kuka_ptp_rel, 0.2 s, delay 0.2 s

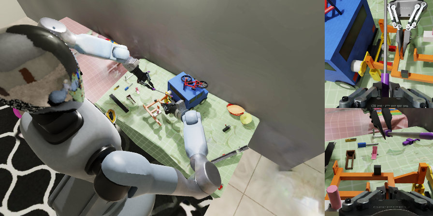R joints -14 57 -41 75 38 -7 -37, 503 71 100, 14 85 -51, 98 -18 -2, 6. L joints -34 -35 95 -87 -48 -3 34, 526 168 154, 22 -60 -77, -97 -7 -22, 13. Camera -15 -393 1122, 41 36 -84, 67 -75 0

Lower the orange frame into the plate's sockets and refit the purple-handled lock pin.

R: PTP_REL {A1 0.00, A2 0.07, A3 -0.01, A4 -0.03, A5 -0.02, A6 0.00, A7 0.04}
R: GRIP(0.0)
L: GRIP(0.0)
